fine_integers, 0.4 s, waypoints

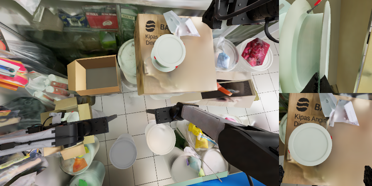R 267 -281 342, 54 -4 -84, -1 -100 4, 94. L 20 472 -253, 8 -11 -99, 1 -99 11, 4. Camera 57 -4 568, 14 -10 -98, -15 -99 8
26677,-28052,34209,29727,-14,8705,9400,1996,47204,-25283,30320,252,1196,391

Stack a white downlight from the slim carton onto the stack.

26699,-28051,34224,29723,-17,8726,9400,2032,45219,-23637,30420,260,1198,0
